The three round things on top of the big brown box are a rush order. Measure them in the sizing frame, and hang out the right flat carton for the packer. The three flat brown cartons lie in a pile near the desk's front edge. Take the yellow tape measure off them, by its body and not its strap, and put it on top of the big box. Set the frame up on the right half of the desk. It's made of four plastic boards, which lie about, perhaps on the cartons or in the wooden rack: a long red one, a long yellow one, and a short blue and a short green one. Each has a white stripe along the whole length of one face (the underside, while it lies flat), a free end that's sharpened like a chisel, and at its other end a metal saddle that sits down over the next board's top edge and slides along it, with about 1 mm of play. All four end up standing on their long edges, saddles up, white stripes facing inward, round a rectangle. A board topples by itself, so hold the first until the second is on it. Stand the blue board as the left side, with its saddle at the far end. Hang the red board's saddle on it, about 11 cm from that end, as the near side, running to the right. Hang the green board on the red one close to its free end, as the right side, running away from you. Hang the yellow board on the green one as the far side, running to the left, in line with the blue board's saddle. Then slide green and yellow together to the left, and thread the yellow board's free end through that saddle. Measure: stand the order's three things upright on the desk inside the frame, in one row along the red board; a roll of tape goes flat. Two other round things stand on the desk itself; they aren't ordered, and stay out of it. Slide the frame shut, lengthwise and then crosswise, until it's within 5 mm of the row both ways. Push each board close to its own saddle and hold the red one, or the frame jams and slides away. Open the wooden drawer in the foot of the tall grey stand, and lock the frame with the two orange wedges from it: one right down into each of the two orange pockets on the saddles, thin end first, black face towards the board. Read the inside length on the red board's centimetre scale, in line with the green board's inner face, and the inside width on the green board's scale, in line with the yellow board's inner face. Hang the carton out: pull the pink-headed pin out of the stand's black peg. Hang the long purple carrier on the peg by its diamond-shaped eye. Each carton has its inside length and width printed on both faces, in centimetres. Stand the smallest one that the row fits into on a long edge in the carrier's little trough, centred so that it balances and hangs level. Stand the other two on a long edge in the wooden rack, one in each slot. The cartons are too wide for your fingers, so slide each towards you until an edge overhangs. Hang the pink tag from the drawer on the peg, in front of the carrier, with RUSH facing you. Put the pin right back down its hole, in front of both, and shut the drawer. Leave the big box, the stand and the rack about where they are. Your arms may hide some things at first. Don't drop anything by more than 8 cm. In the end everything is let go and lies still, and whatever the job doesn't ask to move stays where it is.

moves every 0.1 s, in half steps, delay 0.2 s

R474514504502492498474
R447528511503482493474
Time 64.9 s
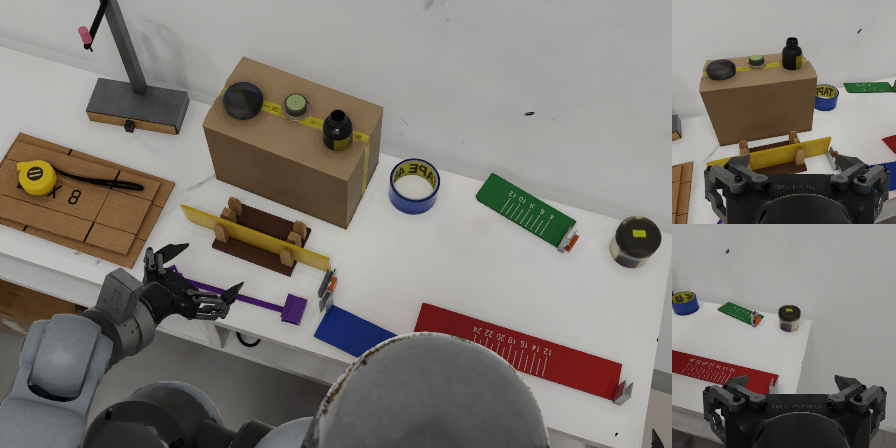C564 R625774311508559580600497493102e569732175 L463774371546558567582501442102e411725231

R433540511503478493481
R450528506501486496494e514474484
R450528506501486496500e516476485
R439530510503482493500
R433536513503480493500
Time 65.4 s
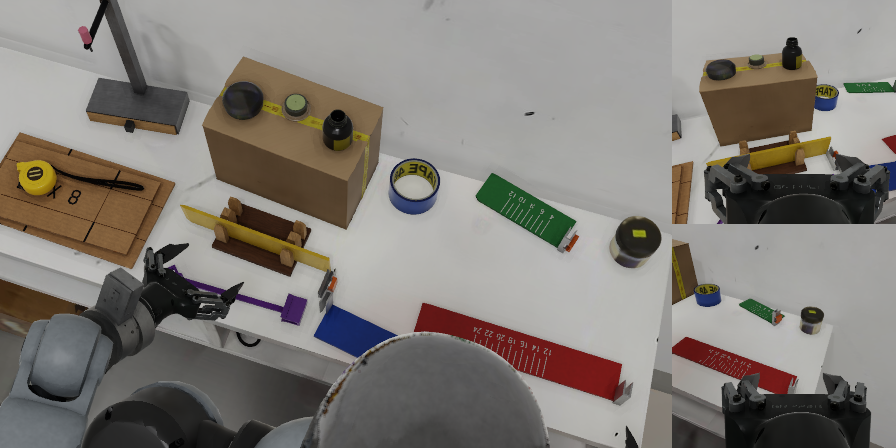C564 R614779313500557582599491506077e569729173 L463774371546558567582501442102e411725231

R453526508501486496500
R453524510501486496500
R442526516503484491500
R430528518503482491500
R449518512501488494500
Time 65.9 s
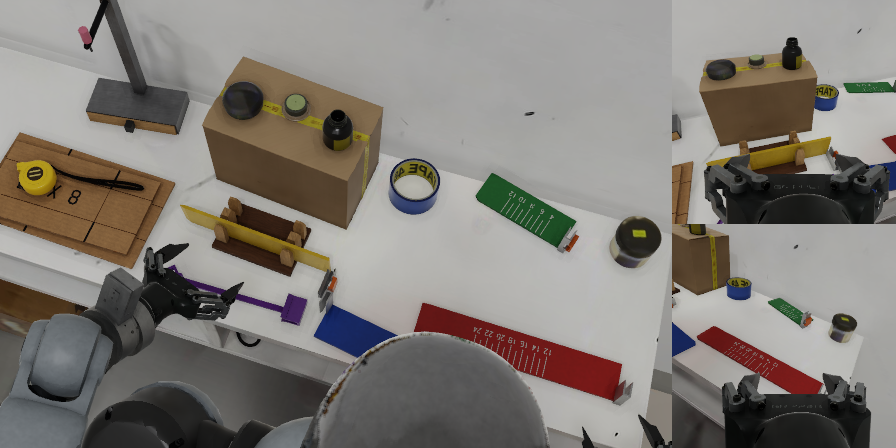C564 R601785316493555583597485519077e571727172 L463774371546558567582501442102e411725231

R452518514499488494500
R442522520501484492500
R431522525501482492500
R452516516501488494500
R452516518499488494500
